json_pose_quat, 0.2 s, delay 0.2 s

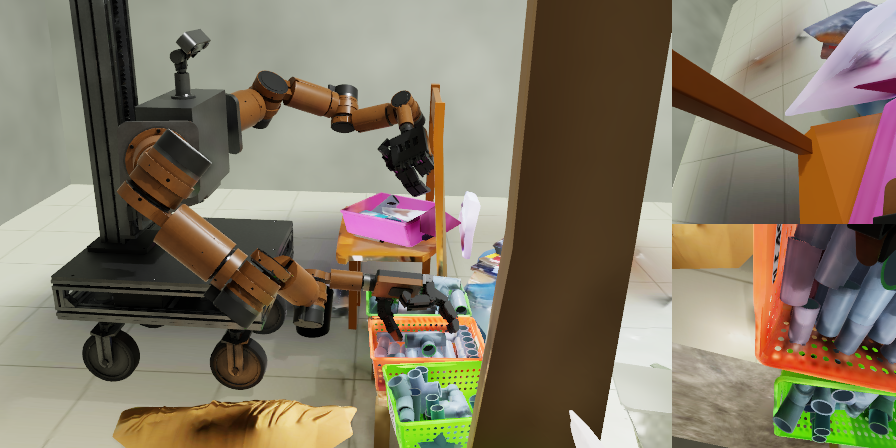R 608 -305 112, 9 -48 -87, -89 36 -29, 117, tips -93 -56 162, -154 -181 142, -129 -202 140, -37 -90 42, -19 -109 35. L 601 297 342, 29 46 -84, 63 -75 -19, 57, tips -96 73 150, -108 132 156, -83 148 151, -37 90 43, -18 109 35. Camera 568 -1835 973, -10 93 -34, 99 11 0
{"right": {"position": [0.608, -0.305, 0.112], "rotation": [0.092, 0.516, -0.818, 0.236], "gripper": 0.117, "thumb": [-0.093, -0.056, 0.162], "index": [-0.154, -0.181, 0.142], "middle": [-0.129, -0.202, 0.140], "ring": [-0.037, -0.090, 0.042], "little": [-0.019, -0.109, 0.035]}, "left": {"position": [0.601, 0.297, 0.342], "rotation": [0.177, -0.910, -0.305, -0.221], "gripper": 0.057, "thumb": [-0.096, 0.073, 0.150], "index": [-0.108, 0.132, 0.156], "middle": [-0.083, 0.148, 0.151], "ring": [-0.037, 0.090, 0.043], "little": [-0.018, 0.109, 0.035]}}

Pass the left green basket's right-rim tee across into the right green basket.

{"right": {"position": [0.609, -0.305, 0.138], "gripper": 0.088, "thumb": [-0.093, -0.065, 0.156], "index": [-0.130, -0.157, 0.152], "middle": [-0.107, -0.178, 0.149], "ring": [-0.037, -0.091, 0.042]}, "left": {"gripper": 0.056}}
